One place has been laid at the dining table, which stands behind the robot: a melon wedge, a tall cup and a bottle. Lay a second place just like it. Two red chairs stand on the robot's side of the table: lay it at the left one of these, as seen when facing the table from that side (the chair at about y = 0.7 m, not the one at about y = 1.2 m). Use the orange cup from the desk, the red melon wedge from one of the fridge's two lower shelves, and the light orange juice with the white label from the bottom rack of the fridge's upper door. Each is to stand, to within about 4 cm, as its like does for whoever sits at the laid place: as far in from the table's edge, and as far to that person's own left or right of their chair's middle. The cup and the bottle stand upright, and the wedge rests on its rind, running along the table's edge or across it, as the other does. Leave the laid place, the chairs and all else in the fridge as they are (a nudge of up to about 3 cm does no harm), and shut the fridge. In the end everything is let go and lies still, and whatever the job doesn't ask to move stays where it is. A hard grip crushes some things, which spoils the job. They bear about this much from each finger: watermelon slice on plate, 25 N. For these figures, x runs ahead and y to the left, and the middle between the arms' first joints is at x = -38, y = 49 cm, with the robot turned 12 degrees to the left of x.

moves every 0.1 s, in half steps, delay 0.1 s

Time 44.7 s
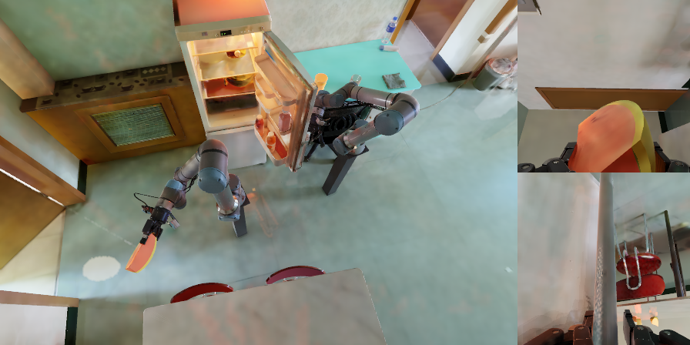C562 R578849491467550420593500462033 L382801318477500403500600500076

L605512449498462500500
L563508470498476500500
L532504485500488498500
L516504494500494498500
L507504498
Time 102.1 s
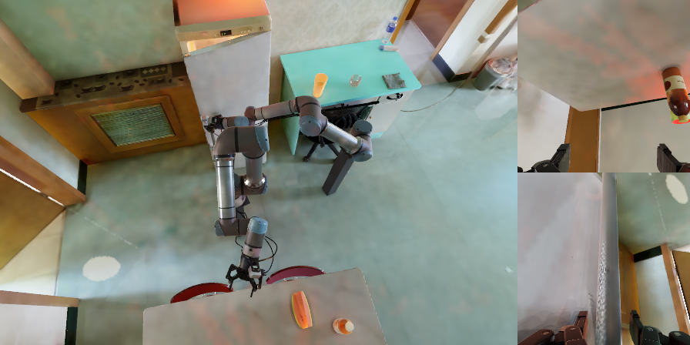C562 R420849529421550536459501409047 L485812273475550417596500471088

R488504526498508500507
R488502526500508500506
R488502526500508500507
R488502526500506500506
R488504526500506500507
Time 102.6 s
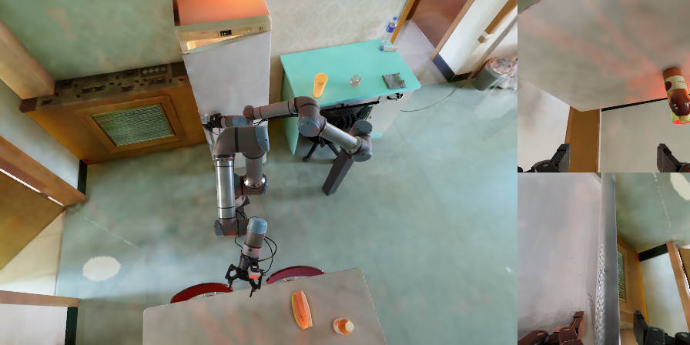C562 R418849533423550539455500411055 L484812273475550417596500471088

R487504530500508500507
R488504534500510500509
R487504538500510500508
R485504544500512498509
R482502547500512498508
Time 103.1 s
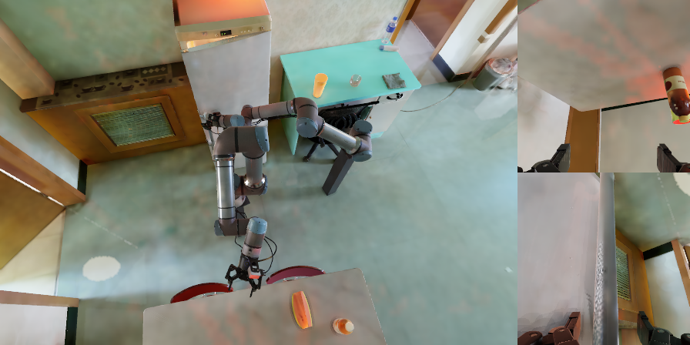C562 R416849536424550542452500412063 L484812273475550417596500471088

R482502549500514498505
R481502551500514500500
R481502551500514500500
R484504550500512500500
R486504542500510500500
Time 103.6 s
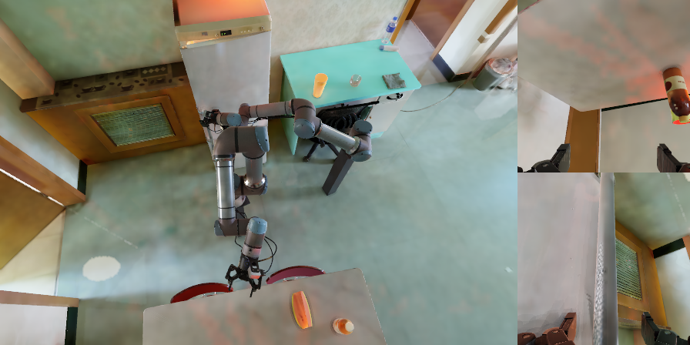C562 R413849544427550547446501416069 L484812273475550417596500471088

R490504535500508500500
R500496518500506500500
R509488504
R518482492
R524476485
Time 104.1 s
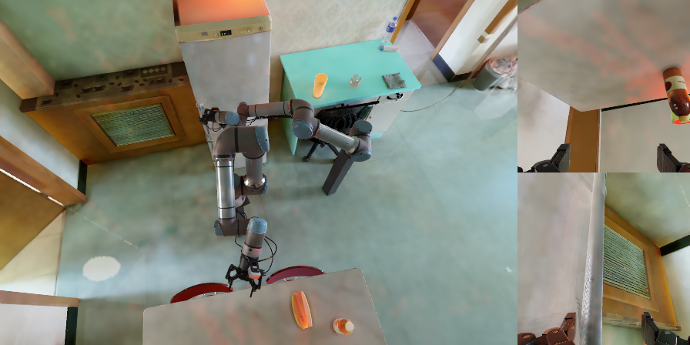C562 R412849547429550549443501418069 L484812273475550417596500471088

R525468481
R521474482
R520476484
R518476486
R518476486
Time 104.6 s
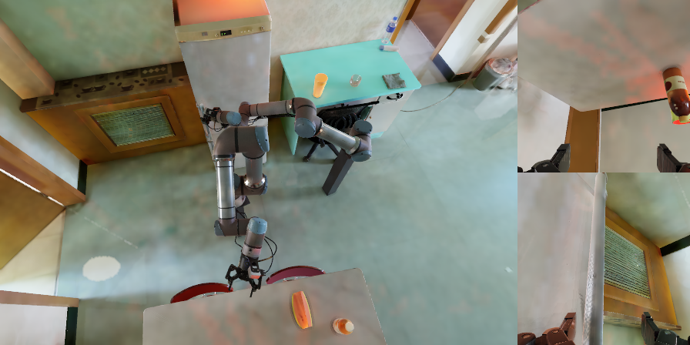C562 R415846545429551550443501418069 L484812273475550417596500471088

R518478486
R517478488
R515480489
R515482489
R513484491
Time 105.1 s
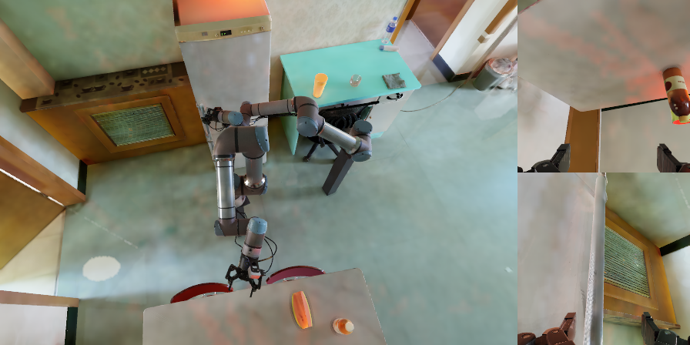C562 R418844544429551550443501418069 L484812273475550417596500471088

R511484490
R510486492
R510486492
R508486494
R508488494
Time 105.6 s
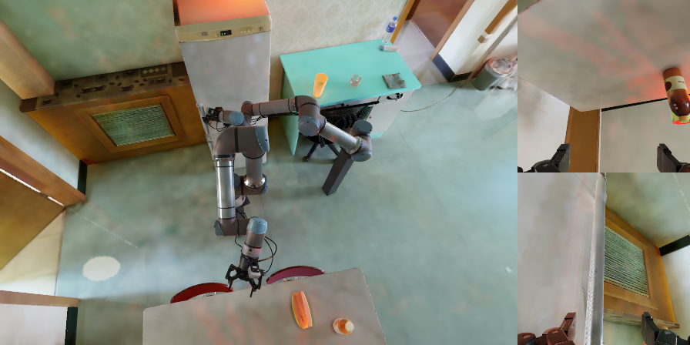C562 R419842542429551550443501418069 L484812273475550417596500471088

R508488494
R506488493
R505490495
R505490495
R505490495
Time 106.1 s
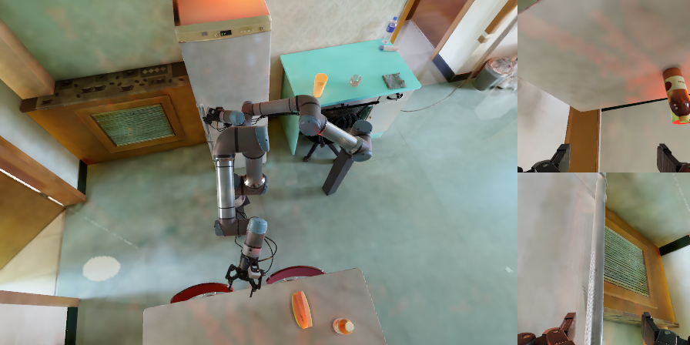C562 R420841542429551550443501418069 L484812273475550417596500471088

R505490495
R505490495
R505490495
R505490495
R505490495
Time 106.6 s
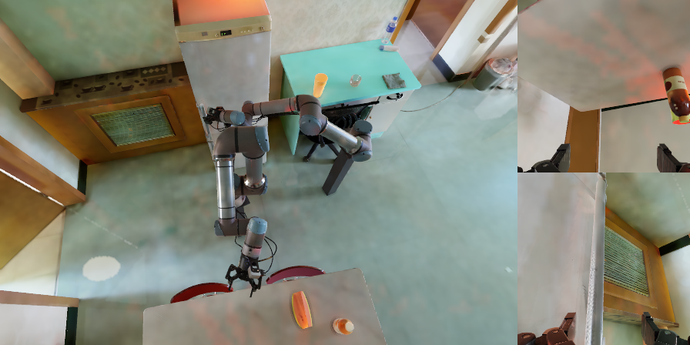C562 R421840541429551550443501418069 L484812273475550417596500471088

R505490495
R505492497
R503494497
R502494499
R500494498
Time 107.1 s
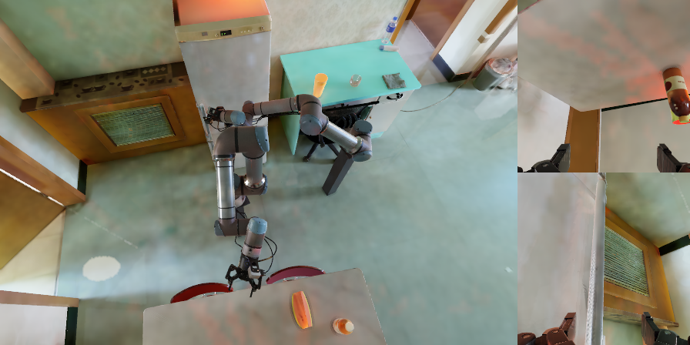C562 R422840541429551550443501418069 L484812273475550417596500471088

R500494498
R500496498
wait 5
R505496503
R518482512
R540458528499502498500
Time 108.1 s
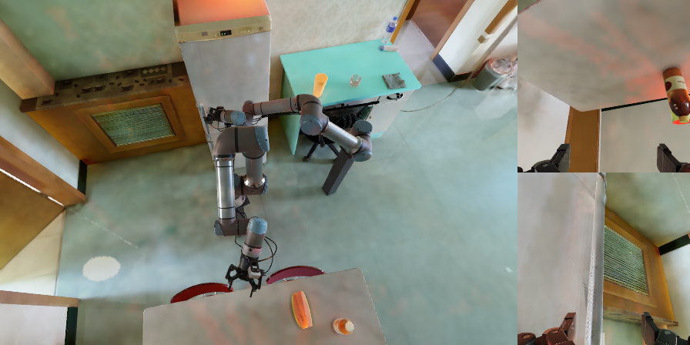C562 R422839541429550550443501418069 L484812273475550417596500471088

R569432546497504495500
R603408560496506493500
R641390571494508490500
R679380578493508488500
R717376579493510488500
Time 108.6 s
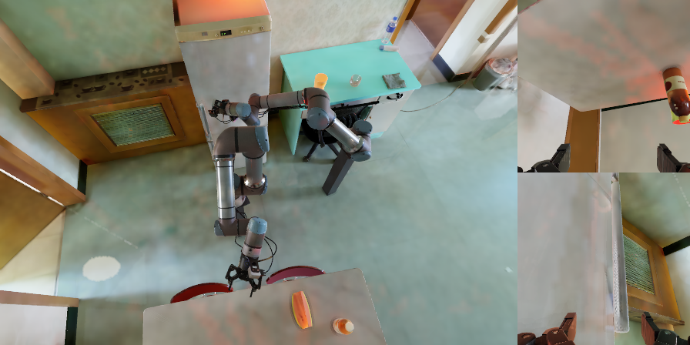C562 R434828547432553551441501419069 L484812273475550417596500471088

R677406561494508490500
R705412556494510490500
R731422548492510490500
R771430543491512487500
R723450531492510490500
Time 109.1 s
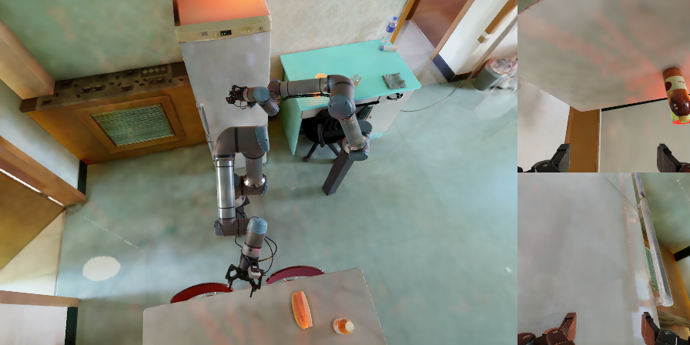C562 R464812557437558552437501422069 L484812273475550417596500471088

R744466520492510490500
R759486509490510489500
R707496505492508492500
R727510495492510492500
R738528486492510492500
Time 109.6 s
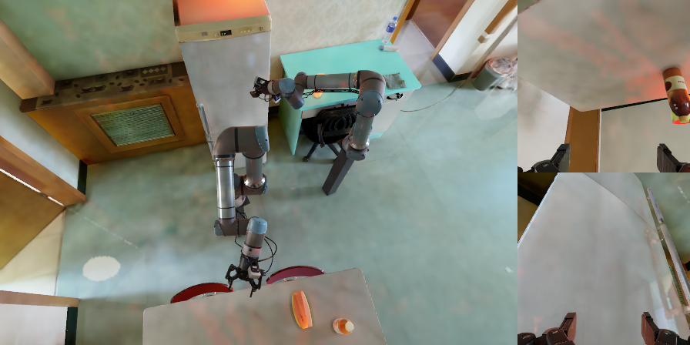C562 R501806560443563552433501426069 L484812273475550417596500471088

R753546477490510491500
R699542478492508492500
R691554474492508492500
R676560471492508492500
R666566470493508494500
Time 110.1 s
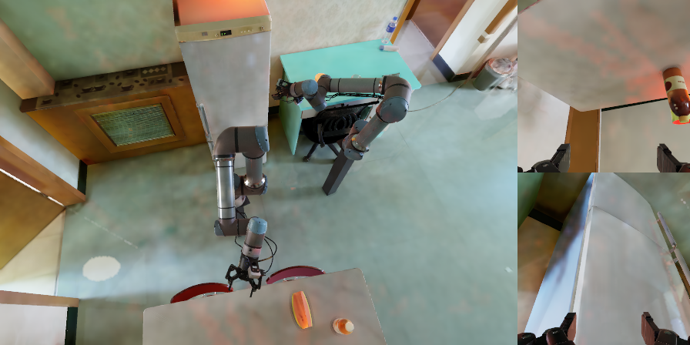C562 R534811557448568552430501429069 L484812273475550417596500471088

R645562471493506494500
R610552477495506497500
R572536484
R542524489
R520514495
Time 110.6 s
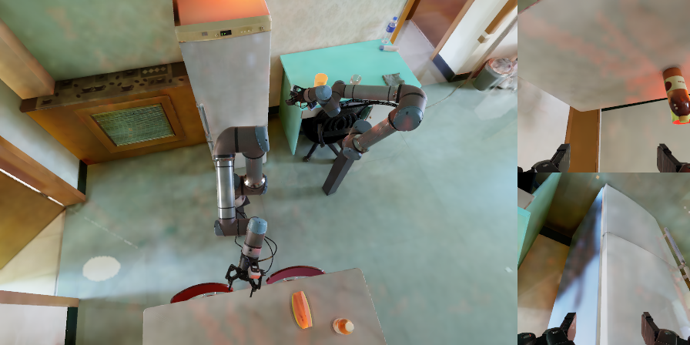C562 R553818553451570552427500431069 L484812273475550417596500471088

R509508498
R504506499
R502504500
hold
R502504509
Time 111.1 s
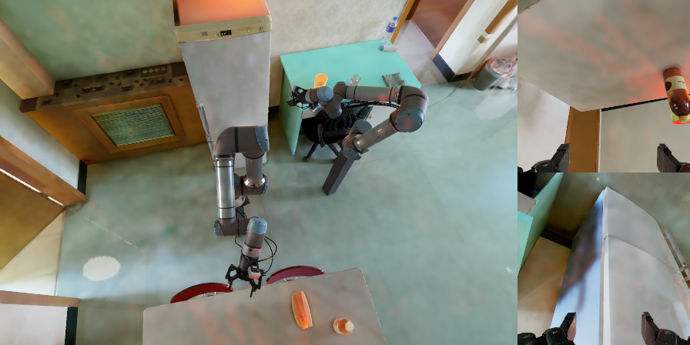C562 R555820553452571552427500432069 L484812273475550417596500471088

R507510532501502496500
R515522567499504494500
R527534609500508492500
R544548651498512489500
R564558684498516489500
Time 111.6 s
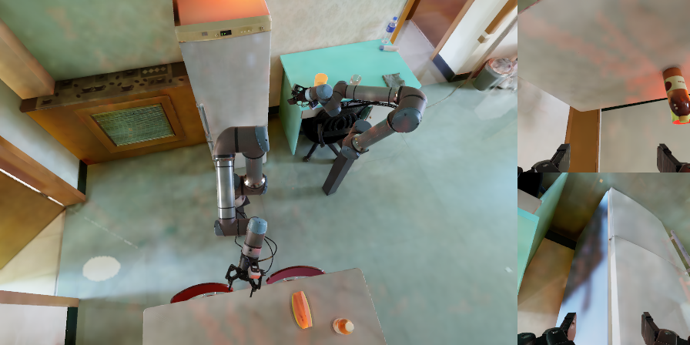C562 R557822560454572552426502433069 L484812273475550417596500471088

R588568713497518487500
R615572730497520489500
R596556680498516491500
R617558681498518491500
R634556678498518493500
